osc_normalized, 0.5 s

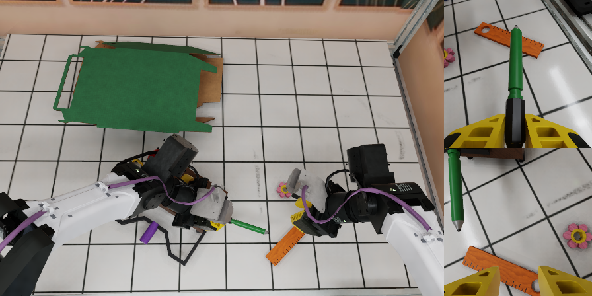R 220 -203 111, 18 55 -82, 91 -42 -8, 28. L 217 -46 86, -21 -76 -61, -94 32 -7, 14. Camera 1 -4 859, 44 -5 -90, -3 -100 5

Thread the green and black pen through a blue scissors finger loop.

[0.165, -0.384, -0.063, -0.387, 0.267, -0.214, 0.40, 0.024, 0.319, 0.166, 0.067, -0.027, -0.139, 1.00]
